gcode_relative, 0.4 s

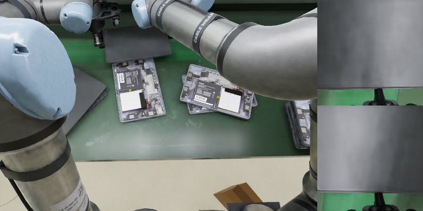R 701 -73 52, -1 -1 -100, 99 16 -1, 0. L 657 202 51, 0 1 -100, -99 -16 0, 0. Camera 80 -4 747, 41 -2 -91, -2 -100 1

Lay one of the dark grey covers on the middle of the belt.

T1 G91 G1 X9.1 Y-15.3 Z-2.3 A0.4 B-0.2 C-2.0 S0.0
T2 G91 G1 X18.4 Y-14.0 Z-2.5 A-0.1 B-0.1 C-1.6 S0.2
